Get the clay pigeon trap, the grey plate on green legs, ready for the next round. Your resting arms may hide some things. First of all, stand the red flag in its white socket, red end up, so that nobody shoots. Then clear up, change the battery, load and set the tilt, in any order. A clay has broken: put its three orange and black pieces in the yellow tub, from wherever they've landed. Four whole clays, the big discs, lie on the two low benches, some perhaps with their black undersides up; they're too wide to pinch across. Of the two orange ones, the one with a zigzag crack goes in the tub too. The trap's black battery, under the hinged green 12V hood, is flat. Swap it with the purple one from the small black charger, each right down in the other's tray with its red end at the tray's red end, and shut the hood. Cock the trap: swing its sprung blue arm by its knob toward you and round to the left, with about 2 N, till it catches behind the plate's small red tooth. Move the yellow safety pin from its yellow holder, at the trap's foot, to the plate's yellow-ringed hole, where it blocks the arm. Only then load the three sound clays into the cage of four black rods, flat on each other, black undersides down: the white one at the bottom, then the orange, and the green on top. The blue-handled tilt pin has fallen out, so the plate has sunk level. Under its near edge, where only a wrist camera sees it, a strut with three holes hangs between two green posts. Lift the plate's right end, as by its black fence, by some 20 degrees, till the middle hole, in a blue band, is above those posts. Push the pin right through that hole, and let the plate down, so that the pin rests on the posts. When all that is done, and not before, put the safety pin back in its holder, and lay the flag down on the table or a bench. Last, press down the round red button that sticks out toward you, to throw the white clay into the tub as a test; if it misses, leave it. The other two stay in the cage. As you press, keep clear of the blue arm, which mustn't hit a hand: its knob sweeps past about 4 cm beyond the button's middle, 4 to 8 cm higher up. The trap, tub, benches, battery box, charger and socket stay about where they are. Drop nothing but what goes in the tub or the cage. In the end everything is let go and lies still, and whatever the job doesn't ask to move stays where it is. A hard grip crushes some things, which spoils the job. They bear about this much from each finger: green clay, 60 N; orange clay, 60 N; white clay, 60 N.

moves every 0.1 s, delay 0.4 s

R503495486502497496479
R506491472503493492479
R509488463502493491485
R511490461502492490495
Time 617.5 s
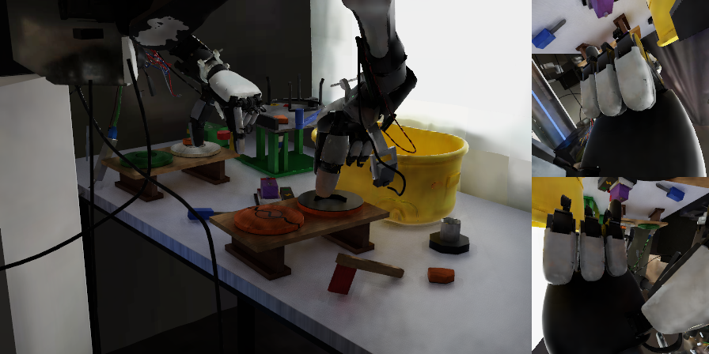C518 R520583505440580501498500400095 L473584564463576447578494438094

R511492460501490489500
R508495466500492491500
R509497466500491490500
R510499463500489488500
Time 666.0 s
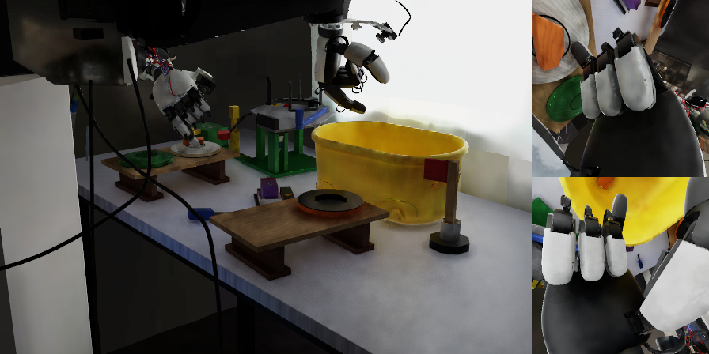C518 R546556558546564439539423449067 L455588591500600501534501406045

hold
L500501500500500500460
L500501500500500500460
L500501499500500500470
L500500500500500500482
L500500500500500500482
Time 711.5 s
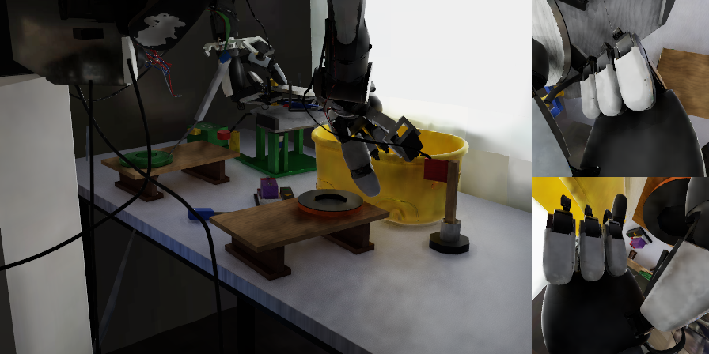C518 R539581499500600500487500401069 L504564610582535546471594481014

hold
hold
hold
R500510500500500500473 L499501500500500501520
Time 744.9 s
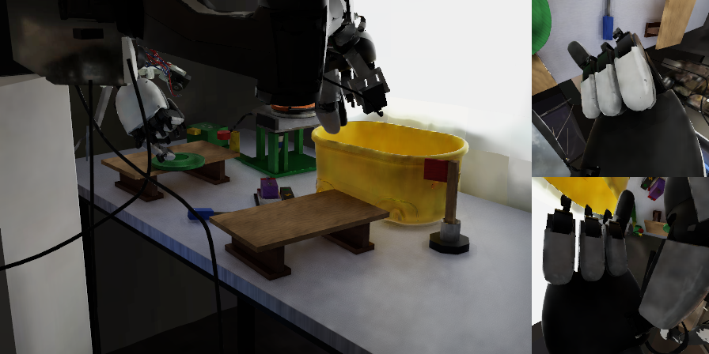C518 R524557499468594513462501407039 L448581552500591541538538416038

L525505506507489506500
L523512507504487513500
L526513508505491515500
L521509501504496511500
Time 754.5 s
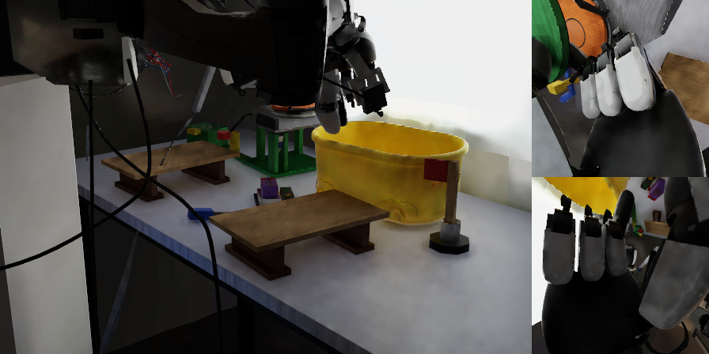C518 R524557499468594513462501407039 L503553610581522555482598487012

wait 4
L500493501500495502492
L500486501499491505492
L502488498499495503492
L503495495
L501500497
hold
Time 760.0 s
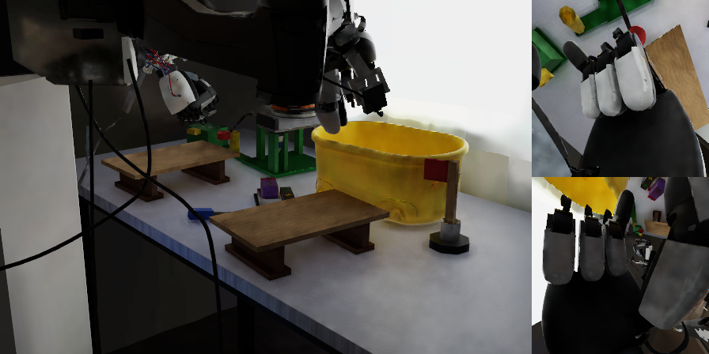C518 R524557499468594513462501407039 L461576632527554580519578440024

L475513512493484498500
L478511509494487498500
L483509506495491498500
L486507505496493498500
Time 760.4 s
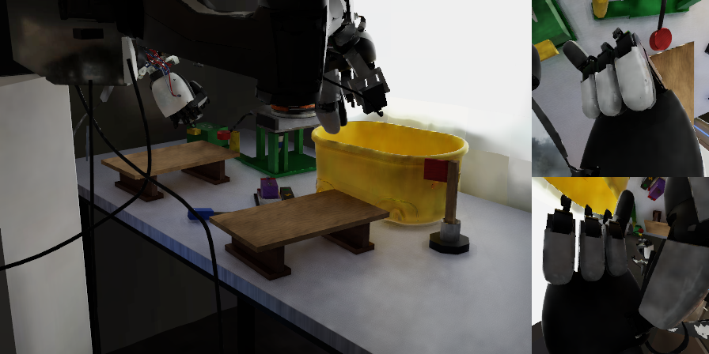C518 R524557499468594513462501407039 L451581640508563577537570439024

L488506503497494499500
L490505502498495499500
L492504502498496499500
L493503502498496499500
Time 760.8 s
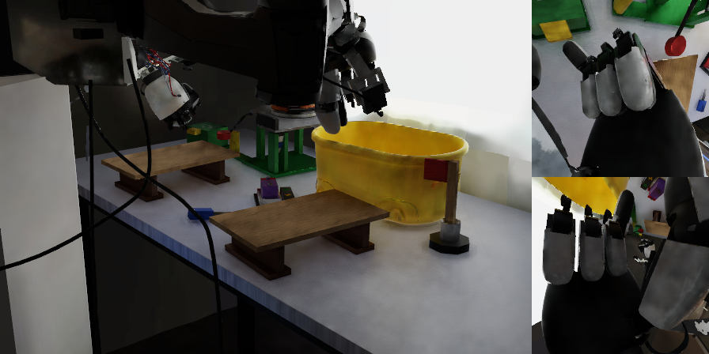C518 R524557499468594513462501407039 L443584644497568573548565441024

L494503502498497499500
L493503501498497499500
L495502501499497499500
L497502500
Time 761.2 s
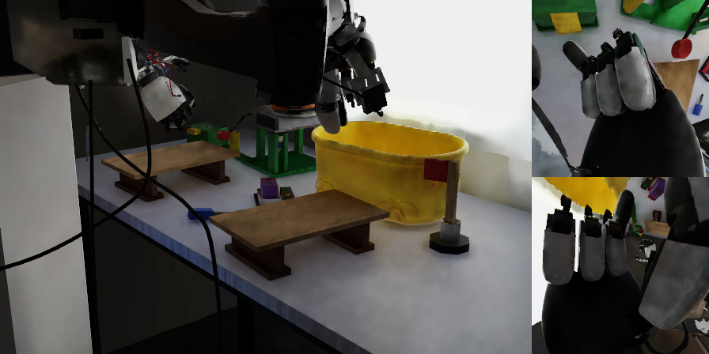C518 R524557499468594513462501407039 L440585645493570571553563443024

hold
hold
hold
hold
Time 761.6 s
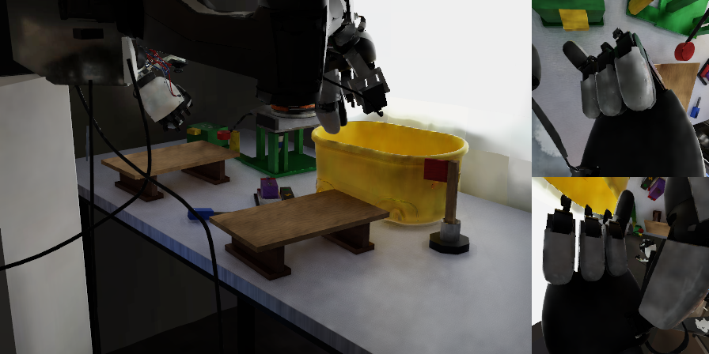C518 R524557499468594513462501407039 L438586646491571570556562445024

hold
L503513501499500500532
L506526503499500500532
L507530506500500499525
L507528506500500500515
L511518511499500500510
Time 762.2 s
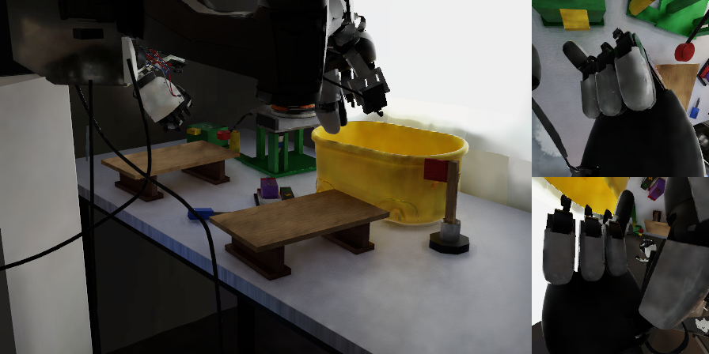C518 R524557499468594513462501407039 L438587646491571570556561445027

L517508516500500500507
L513502513501501499505
L507499507502501499505
L503488504501500499505
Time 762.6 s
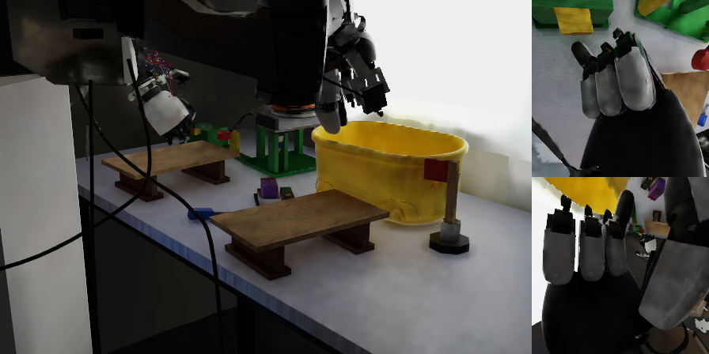C518 R524557499468594513462501407039 L440597649490572569556561444050

L504477504501498498500
L509468511502497497500
L514463518503496496500
L520465523504497496500
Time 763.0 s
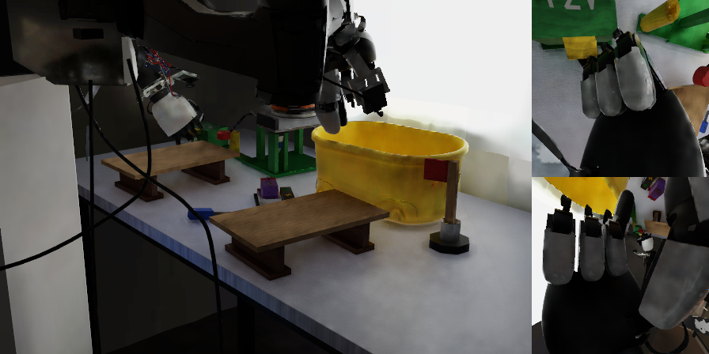C518 R524557499468594513462501407039 L444596653491571570557561445052

L523469526505497495500
L525476529506497495500
L526483530505496495500
L526491529505496496500
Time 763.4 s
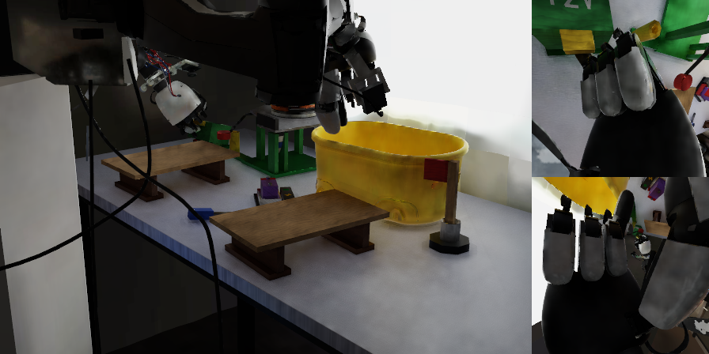C518 R524557499468594513462501407039 L446589655490572569561559447052

L525497528505497496500
L516500517503499497500
L507500508
L491488492
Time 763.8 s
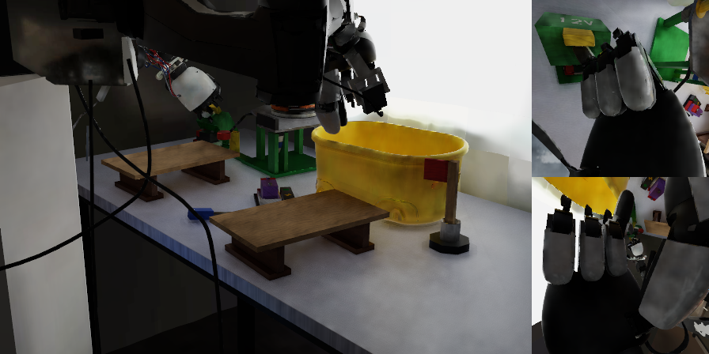C518 R524557499468594513462501407039 L456581666489569572568558454053

L480476480
L472480474494496499500
L472488476489493498500
L481495483490494498500
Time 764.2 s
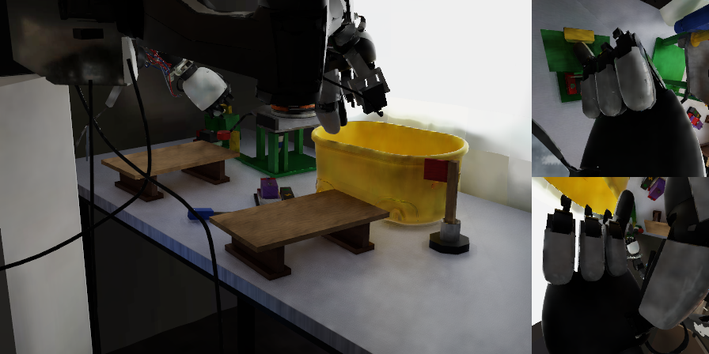C518 R524557499468594513462501407039 L460581669491567573570557456053

L486502486489495498500
L488507488488495497500
L489508490489496497500
L493507494493497498500
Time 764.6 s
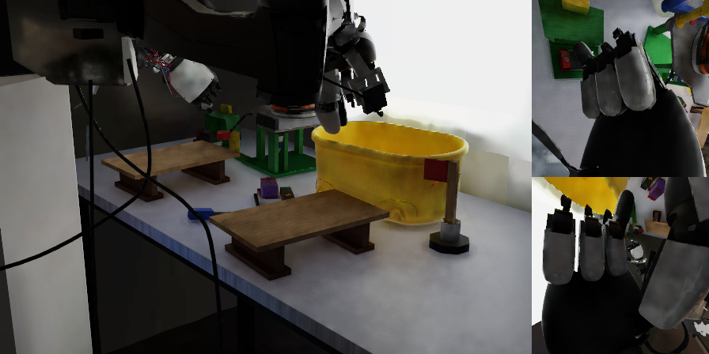C518 R524557499468594513462501407039 L451576661489574567573552455053

L494506495494498499500
L495505495494498499500
L495504495494498499500
L495505496495498498500
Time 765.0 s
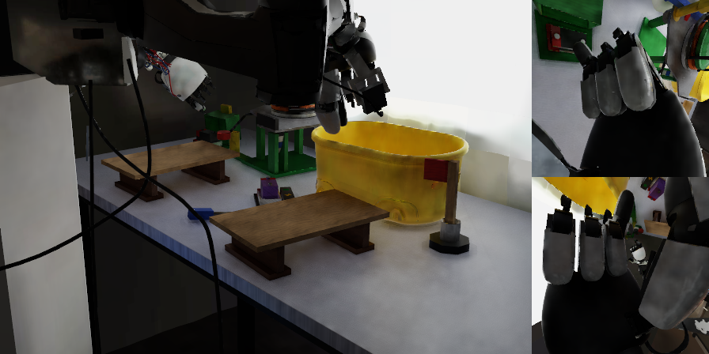C518 R524557499468594513462501407039 L447579656488583555577542452053

L495504496495498498500
L494505495494498499500
L495504496495498499500
L498502498
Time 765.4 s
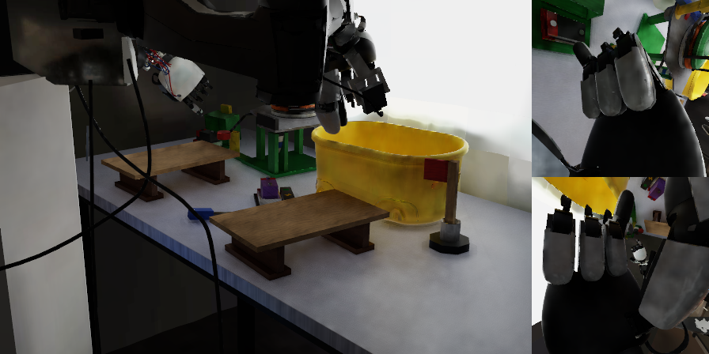C518 R524557499468594513462501407039 L445580654488587548579537451053

hold
hold
hold
L511508503501503495519
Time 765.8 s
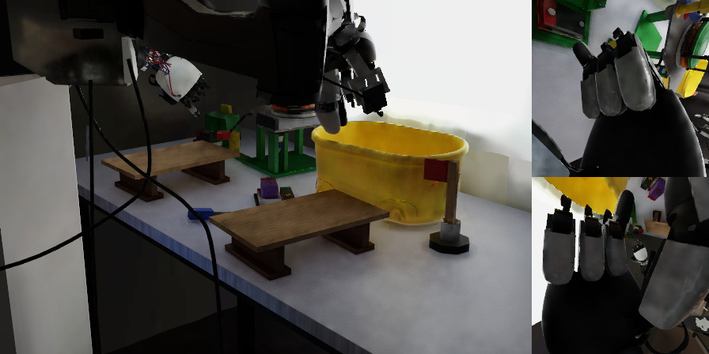C518 R524557499468594513462501407039 L444582653489590542581533451053

L520517506502506489519
L525524506502507486516
L523529504501506486510
L514522501500504491507
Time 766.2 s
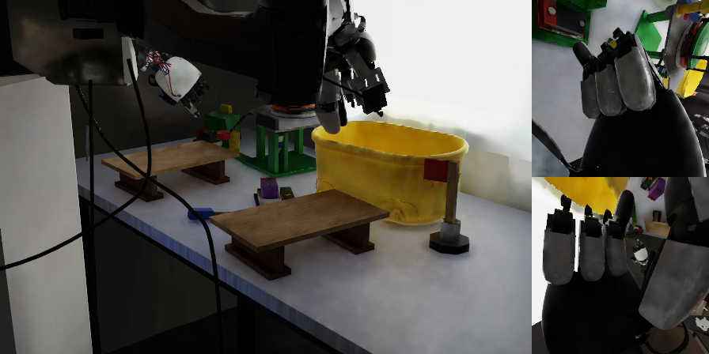C518 R524557499468594513462501407039 L444582653490590542581532451054

L510522500500503493506
L510520501500503494505
L511519503501503493505
L506515500500502496505
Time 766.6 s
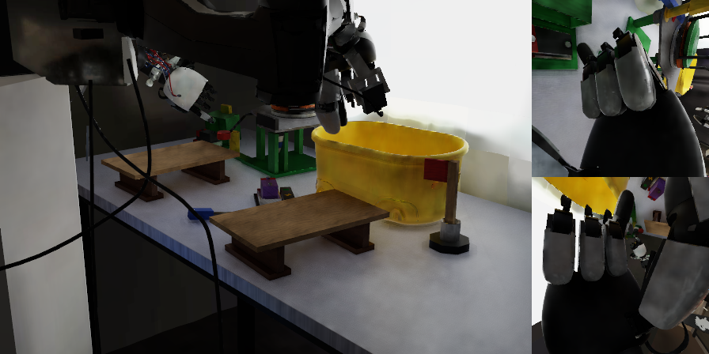C518 R524557499468594513462501407039 L453588656508589545581520445066

L501515498499500499505
L500513498
L501511500
L501510500
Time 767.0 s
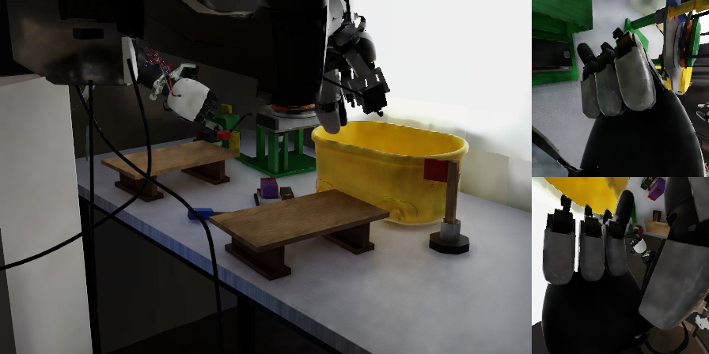C518 R524557499468594513462501407039 L457593657517587546580515442067

L500510500
L499510499
L500510499
L500508499
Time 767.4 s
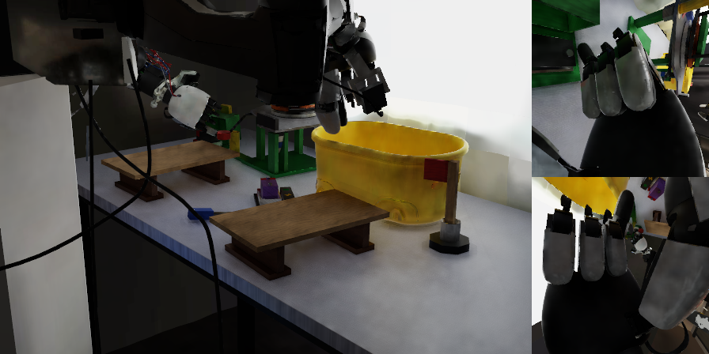C518 R524557499468594513462501407039 L457597657518587545580514442068

L500504500
hold
hold
hold
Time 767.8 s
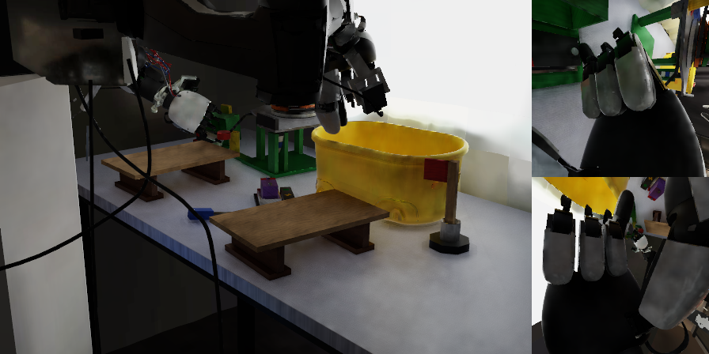C518 R524557499468594513462501407039 L457601656518587545580514442068

L500500500500500500460
L500500500500500500460
L500500500500500500460
L500500500500500500460
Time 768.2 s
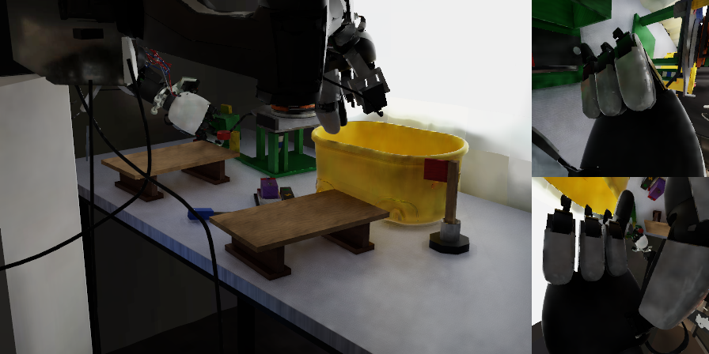C518 R524557499468594513462501407039 L457601656518587545581514442068

L500501500500500500460
L500500500500500500460
hold
hold
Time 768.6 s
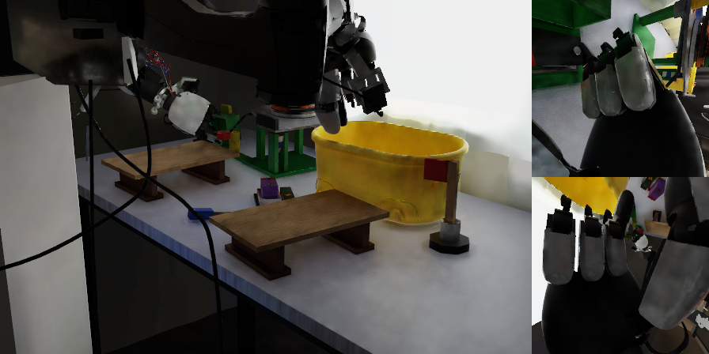C518 R524557499468594513462501407039 L457601656518587545580514442054

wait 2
L500480500
L500460499
L501451485500503500490
L503451474501505500490
L503463465500505500490
